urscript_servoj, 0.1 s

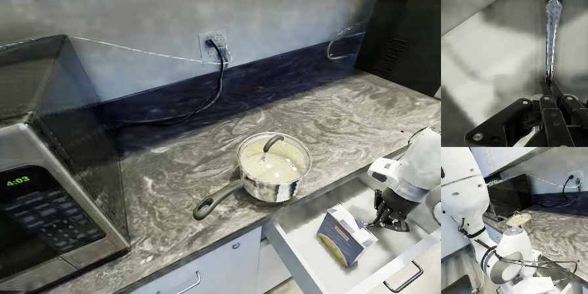R joints -12 33 1 -145 -15 178 -55, 416 -56 -153, -1 0 -100, -85 53 1, 6. Camera 323 458 466, 69 -29 -67, -45 -89 -8
servoj([-0.2136, 0.5794, 0.0133, -2.5305, -0.2691, 3.1108, -0.9647])
rq_move(237)

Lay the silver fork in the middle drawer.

servoj([-0.1962, 0.6100, 0.0019, -2.4999, -0.2897, 3.1204, -0.9521])
rq_move(255)
